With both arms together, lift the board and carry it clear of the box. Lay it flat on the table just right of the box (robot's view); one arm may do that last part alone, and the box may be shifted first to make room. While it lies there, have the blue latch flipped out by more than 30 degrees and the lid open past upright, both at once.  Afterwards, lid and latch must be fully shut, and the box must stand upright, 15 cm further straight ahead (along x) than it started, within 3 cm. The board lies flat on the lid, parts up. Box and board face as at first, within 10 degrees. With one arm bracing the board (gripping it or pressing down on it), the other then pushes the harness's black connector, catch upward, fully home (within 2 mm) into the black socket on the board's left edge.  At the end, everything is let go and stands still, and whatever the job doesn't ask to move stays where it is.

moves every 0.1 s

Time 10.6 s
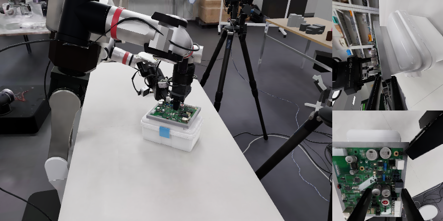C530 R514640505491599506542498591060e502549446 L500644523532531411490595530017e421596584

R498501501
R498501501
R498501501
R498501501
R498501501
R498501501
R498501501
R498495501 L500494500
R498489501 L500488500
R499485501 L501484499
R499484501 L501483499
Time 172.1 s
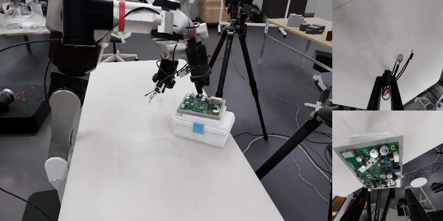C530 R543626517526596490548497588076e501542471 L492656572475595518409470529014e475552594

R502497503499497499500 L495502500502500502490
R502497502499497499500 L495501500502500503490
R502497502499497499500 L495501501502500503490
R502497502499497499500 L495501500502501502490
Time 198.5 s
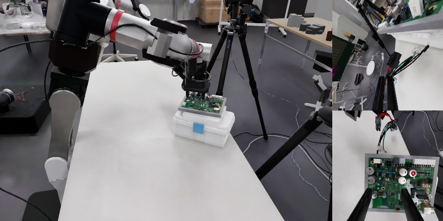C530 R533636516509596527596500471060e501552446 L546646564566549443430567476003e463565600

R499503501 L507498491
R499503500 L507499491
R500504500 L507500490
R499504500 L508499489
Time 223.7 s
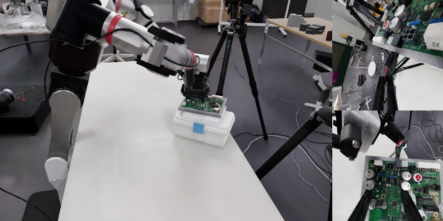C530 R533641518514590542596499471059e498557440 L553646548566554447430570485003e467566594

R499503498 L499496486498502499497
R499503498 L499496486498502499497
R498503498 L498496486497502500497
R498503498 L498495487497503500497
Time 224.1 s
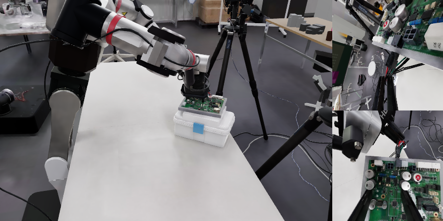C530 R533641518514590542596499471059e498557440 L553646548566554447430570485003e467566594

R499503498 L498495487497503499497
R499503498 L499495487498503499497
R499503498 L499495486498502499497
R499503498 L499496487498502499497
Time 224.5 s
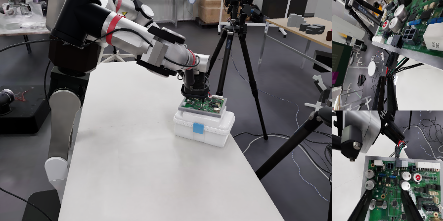C530 R533641518514590542596499471059e498557440 L552646548565554447430570485003e468566594

R499503498 L499495487497502499497
R499503498 L499495487497502499497
R499503498 L499495487497502499497
R499503498 L499496489497502499497
R499503498 L499496491
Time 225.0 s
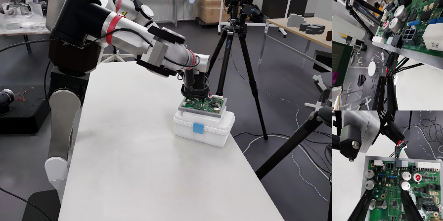C530 R533641518514590542596499471059e498557440 L552646548566554447430570485003e467566594

R499503498 L500497493498501500498
R499503498 L500497494
R499503498 L501497495
R499503498 L501497496500501499497
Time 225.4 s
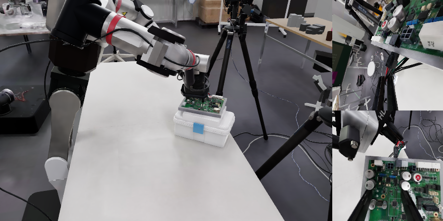C530 R533641518514590542596499471059e498557440 L552647548565554447430569485003e467566594

R498503498 L502496497
R499503498 L502495498
R499503498 L502496500
R499503498 L503496499
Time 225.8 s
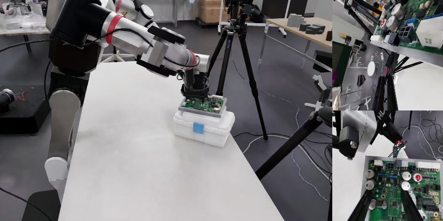C530 R533641518514590542596499471059e498557440 L552647549565555447430569485003e467566594

R499503498 L504494497
R498503498 L504492495
R499503498 L504493495
R499503498 L504494495
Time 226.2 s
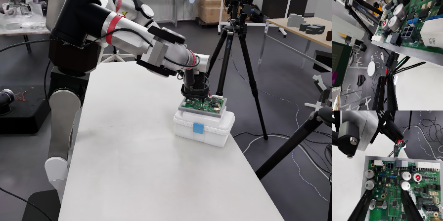C530 R533641518514590542596499471059e498557440 L552647549565555447430569485003e468565594

R499503498 L503495494
R499503498 L502496494
R498503498 L502496492
R498503498 L502496492
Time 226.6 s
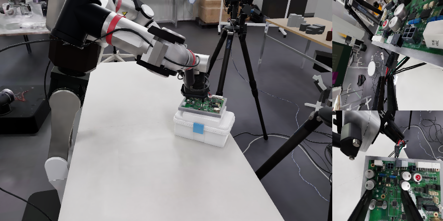C530 R533641518514590542596499471059e498557440 L552646549565555447430570486003e468565594

R499503498 L502496493
R499503498 L502496495
R499503498 L502496495
R498503498 L502496495
R498503498 L502496495
R499503498 L501496495
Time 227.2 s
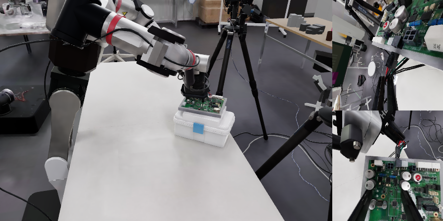C530 R533641518514590542596499471059e498557440 L553646547565554447430570485003e468565594

R499503498 L501497496
R499503498
R498503498
R498503498
R499503498
R499503498
R499503498
R498503498 L500500500501500500497
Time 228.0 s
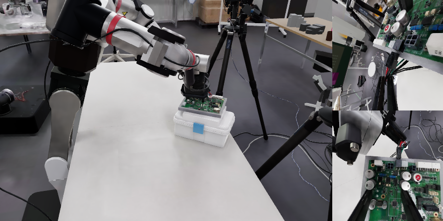C530 R533641518514590542596499471059e498557440 L553645547565554446430570485003e468565593

R498503498 L500500499502500500497
R499503498 L501499499503501499497
R499503498 L501499500503501499497
R499503498 L501499500503501499497
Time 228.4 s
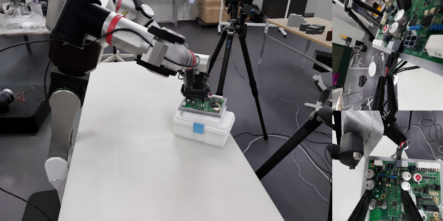C530 R533641518514590542596499471059e498557440 L553645546565555447430571488003e468565594

R498503498 L501499499503501499497
R498503498
R499503498
R499503498
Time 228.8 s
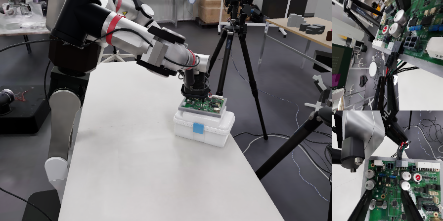C530 R533641518514590542596499471059e498557440 L553645546565555448431572490003e468565594

R499503498
R498503498
R498503498
R499503498
R499503498
R499503498
R499503498
R498503498
R498503498
R499503498
R499503498 L499500499
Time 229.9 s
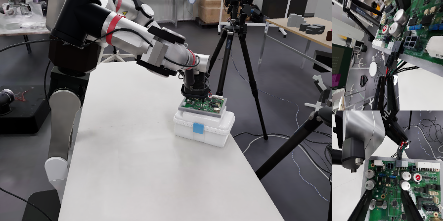C530 R533640518514590542596499471059e498557440 L553645546565555448431572490003e468565594

R498503498 L499500498
R498503498 L499500498
R499503498 L499500497
R499503498 L499500496500501500497
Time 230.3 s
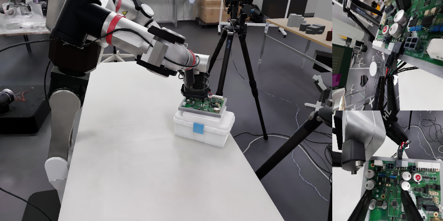C530 R533640518514590542596499471059e498557440 L553645546565556449431572490003e468565594

R499503498 L498500496
R499503498 L498500495
R499503498 L498500494
R498503498 L498500494
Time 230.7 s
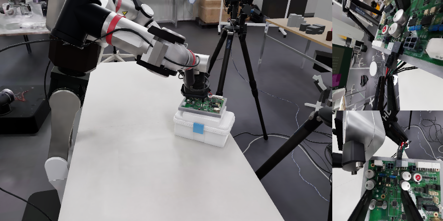C530 R533641518514590542596499471059e498557440 L553645546565556449431572491003e468565594

R498503498 L498500494
R499503498 L498500494
R499503498 L498500494
R499503498 L498500495
R498503498 L498500495
R498503498 L499500495
R499503498 L499500495
R499503498 L498500495
R499503498 L498500495
R498503498 L498500495
R499503498 L498500495
R499503498 L498500495
R499503498 L499500496
R499503498 L499500498
R498503498
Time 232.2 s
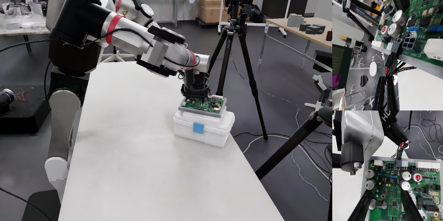C530 R533641518514590542596499471059e498557440 L553645546565556448431572491003e468565594

R498503498 L500500500
R499503498 L501500502
R499503498 L502500503
R499503498 L502500504
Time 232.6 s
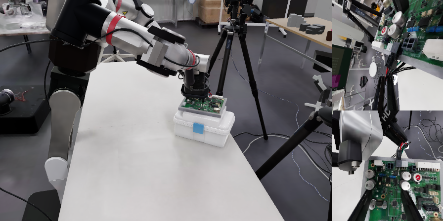C530 R533641518514590542596499471059e498557440 L553645546565555448431572491003e468565594

R498503498 L502499504
R498503498 L501500503
R499503498 L501500503
R499503498 L501500502
R498503498
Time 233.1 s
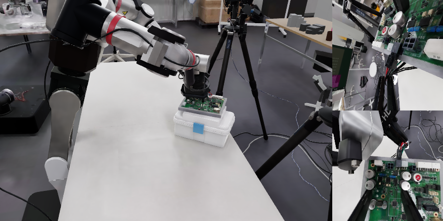C530 R533641518514590542596499471059e498557440 L553645546565555447431572491003e468565594

R498503498
R499503498
R499503498
R498503498
R498503498
R499503498
R499503498
R498503498
R498503498
R499503498
R499503498
R498503498
R498503498
R499503498 L499500499
R499503498 L499500498
R498503498 L499500496
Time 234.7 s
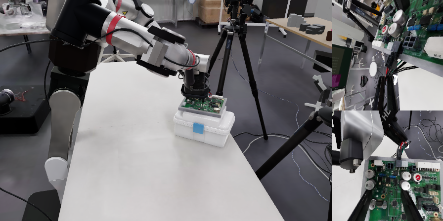C530 R533641518514590542596499471059e498557440 L553645546565556448431572491003e468565594

R498503498 L499500495
R499503498 L498500495
R499503498 L498500494
R498503498 L498500495
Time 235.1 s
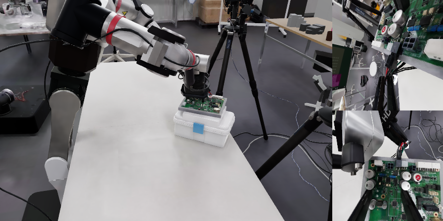C530 R533641518514590542596499471059e498557440 L553645546565556449431572491003e468565594

R498503498 L498499495
R499503498 L498499495
R499503498 L499500495
R498503498 L499500496
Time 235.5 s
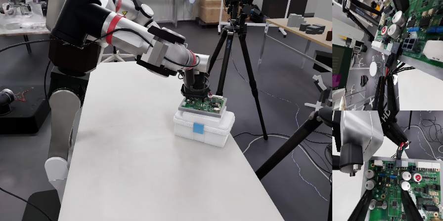C530 R533641518514590542596499471059e498557440 L553645546565556449431572491003e468565594

R498503498 L499500496
R499503498 L499500496
R499503498 L499500496
R498503498 L499500497
R498503498 L499500497
R499503498 L499500497
R499503498
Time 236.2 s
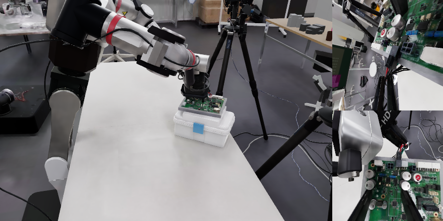C530 R533640518514590542596499471059e498557440 L553645544565556448431572491003e468565594

R498503498
R498503498
R499503498 L500500500
R499503498 L500500499500501500497
R498503498
R498503498 L500500498
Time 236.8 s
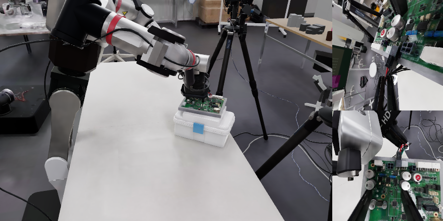C530 R533640518514590542596499471059e498557440 L553645544564556447431572491003e468565594

R499503498 L500500498500501500497
R499503498 L500500497
R499503498 L500500497
R498503498 L500500497
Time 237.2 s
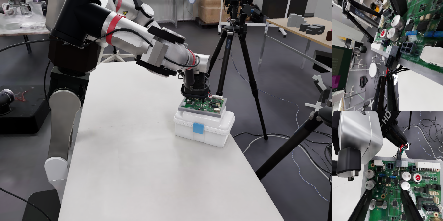C530 R533641518514590542596499471059e498557440 L553645544564556447431572492003e468565594

R498503498 L500500498
R499503498 L500500498
R499503498 L500500498
R498503498 L500500498
R498503498
R499503498
R499503498
R498503498
R498503498
R499503498
R499503498
R499503498 L500500497
R499503498 L499499496500501500497
R499503498 L499499496
R499503499 L499499496
R499503499 L499499496499501500497
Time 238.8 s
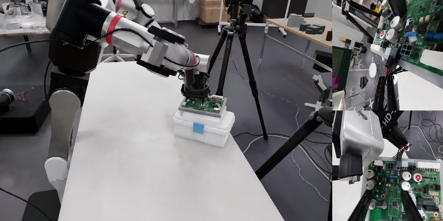C530 R533641518514590542596499471059e498557440 L553645544564556447431572492003e469565593

R499503499 L499499495
R499503499 L499498495
R499503499 L499498494499501499497
R499503499 L499498493
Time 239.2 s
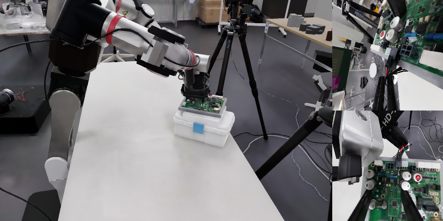C530 R533641518514590542596499471059e498557440 L553645543564556447431572493003e469565593

R499503499 L499498494
R499503499 L498499494
R499503499 L498499494
R499503499 L499498494
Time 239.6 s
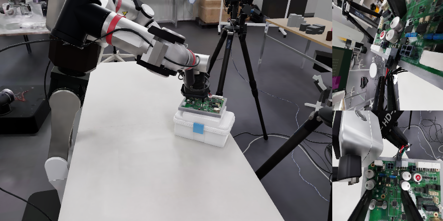C530 R533641518514590542596499471059e498557440 L553645543564556447431572492003e468565593

R499503499 L499498494
R499503499 L498499494
R499503499 L499499494
R499503499 L499499494
R499503499 L499498494
R499503499 L499498494
R499503499 L498499494
R499503499 L498499494
R499503499 L499498494
R499503499 L499498494
R499503499 L498499494
R499503499 L498498493498502500498
R499503500 L498498492
R499503500 L498498491
R499503500 L498498490
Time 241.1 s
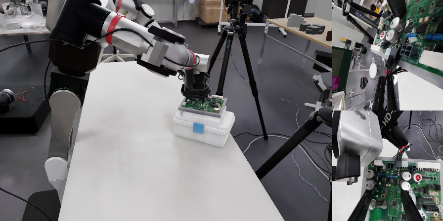C530 R533641518514590542596499471059e498557440 L553645543564555447431572492003e469565593

R499503500 L497498490
R499503500 L497497489498502500498
R499503500 L497497488497502500498
R499503500 L497497487497503500498
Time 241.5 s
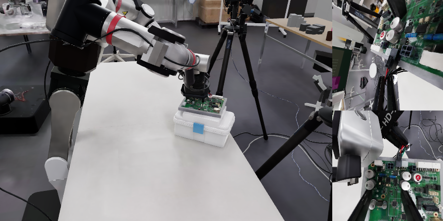C530 R533641518514590542596499471059e498557440 L553645543564556447431572492003e469565593

R499503500 L497497487497503500498
R499503500 L497497488498502499498
R499503500 L497497488
R499503500 L497497488498502500498
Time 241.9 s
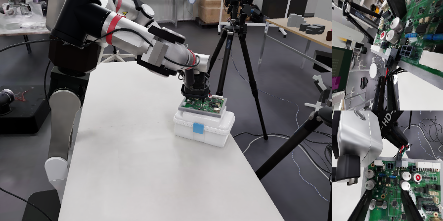C530 R533641518514590542596499471059e498557440 L553645543564555446431572492003e469565593

R499503500 L497497488498502500498
R499503500 L497497488498502500498
R499503500 L497497488497502500498
R499503500 L497497488497502500498
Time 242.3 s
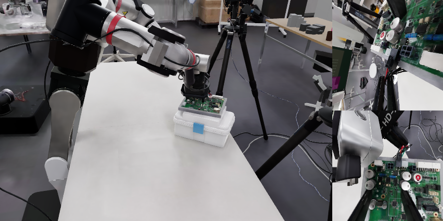C530 R533641518514590542596499471059e498557440 L553645543564555446431572492003e469565593

R499503500 L497497488498502500498
R499503500 L497497488498502500498
R499503500 L497497488498502500498
R499503500 L497497488498502499498
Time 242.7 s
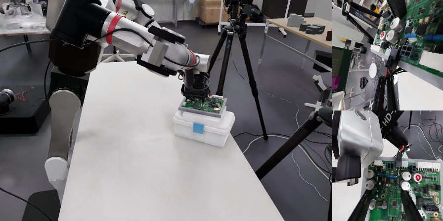C530 R533641518514590542596499471059e498557440 L553645543564555447431572492003e469565593

R499503500 L497497488498502499498
R499503500 L497497488497502500498
R499503500 L497497488497503500498
R499503500 L497497488498503500498
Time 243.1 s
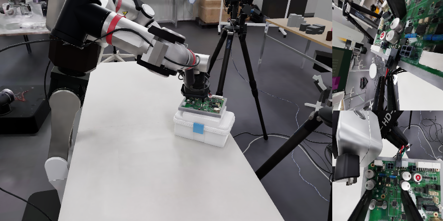C530 R533641518514590542596499471059e498557440 L553645543564555446431572492003e469565593

R499503500 L497497488
R499503500 L497497488
R499503500 L497497488
R499503500 L497497488
R499503500 L496497487498502500498
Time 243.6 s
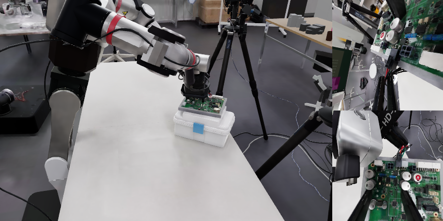C530 R533641518514590542596499471059e498557440 L553645543563556446431572493003e469565593

R499503500 L496497486497502500498
R499503500 L496497486497502499498
R499503501 L496496485497503499498
R499503501 L495496484497503500498
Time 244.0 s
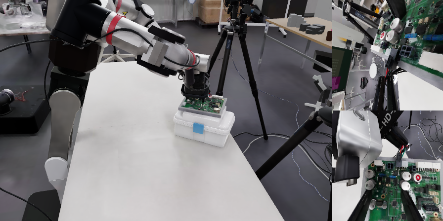C530 R533641518514590542596499471059e498557440 L553645543564555446431572492003e469565593

R499503501 L495496484497503500498
R499503501 L496496484497503500498
R499503501 L495496484497503500498
R499503501 L496496484497503499498
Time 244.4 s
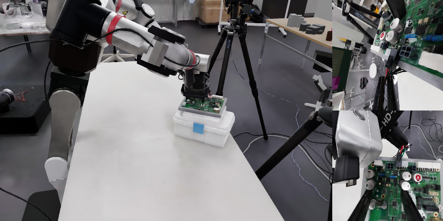C530 R533641518514590542596499471059e498557440 L552645543564555446431572493003e469565593

R499503501 L496496485497503499498
R499503501 L495496485497503500498
R499503501 L495496484497503500498
R499503501 L496496484497503500498
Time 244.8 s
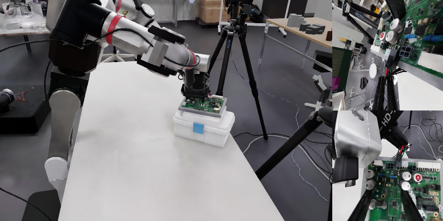C530 R533641518514590542596499471059e498557440 L552645543564555446431572493003e469565593

R499503501 L496496485497503500498
R499503501 L496496485497503499498
R499503501 L496496485497503499498
R499503501 L496496485497503499498
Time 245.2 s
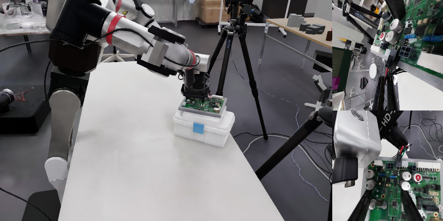C530 R533641518514590542596499471059e498557440 L552645543564555446431572493003e469565593

R499503501 L496496485497503500498
R499503501 L496496485497503500498
R499503501 L496496485497503499498
R499503501 L496496485497503499498
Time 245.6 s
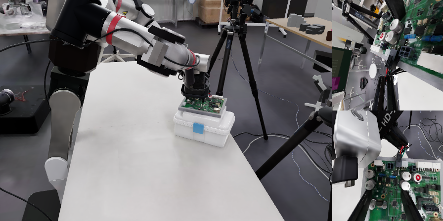C530 R533641518514590542596499471059e498557440 L552645543563555446431572493003e469565593

R499503501 L496496485497503499498
R499503501 L496496485497503500498
R499503501 L496496485497503500498
R499503501 L497496485497503499498
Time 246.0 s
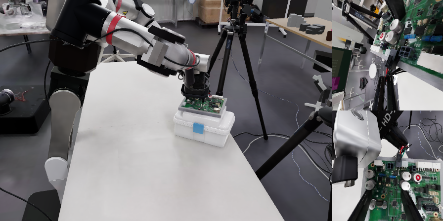C530 R533641518514590542596499471059e498557440 L552645543563555446431572493003e469565593

R499503501 L497496485497503499498
R499503501 L496496485497502499498
R499503501 L496496485497502500498
R499503501 L496496485497503500498
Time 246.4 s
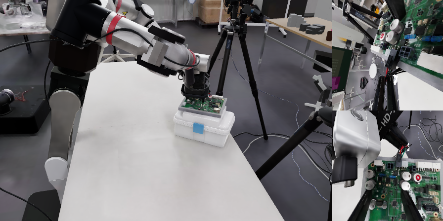C530 R533641518514590542596499471059e498557440 L552645543564555446431572492003e469565593

R499503501 L497496485497503500498
R499503501 L497496485497503499498
R499503501 L497496485497503499498
R499503501 L496496485497503499498
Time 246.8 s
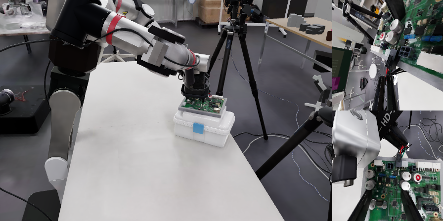C530 R533641518514590542596499471059e498557440 L552645543563555446431572492003e469565593

R499503501 L496496485497503500498
R499503501 L496496485497502500498
R499503501 L497496485498503499498
R499503501 L496496485497503499498
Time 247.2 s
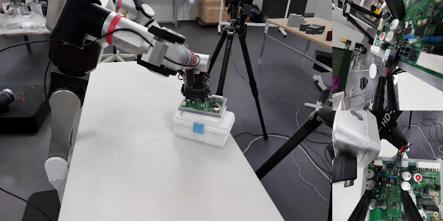C530 R533641518514590542596499471059e498557440 L552645543564555446431572492003e469565593

R499503501 L496496485497503500498
R499503501 L496496485497503500498
R499503501 L497496485497503499498
R499503501 L497496485497503499498
